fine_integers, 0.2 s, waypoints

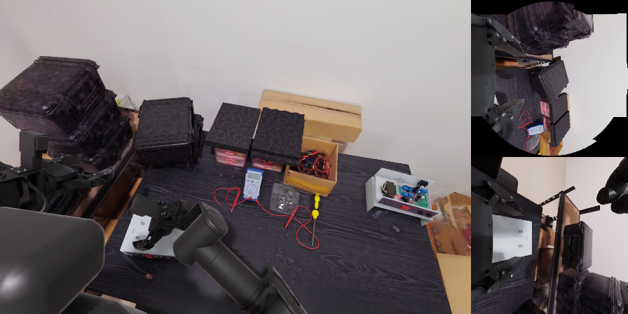R 263 128 132, -12 77 -62, 99 14 -1, 104. L 369 225 327, 81 -11 -58, -15 -99 -2, 108. Camera 89 -242 861, 58 13 -81, 21 -98 0
26270,12770,13168,-15521,-17706,-7329,10428,36903,22465,32737,27376,-2274,14143,10800

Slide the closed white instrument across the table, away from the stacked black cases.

26345,21989,10168,-15476,-17623,-7322,6928,36903,22465,32737,27376,-2274,14143,10800
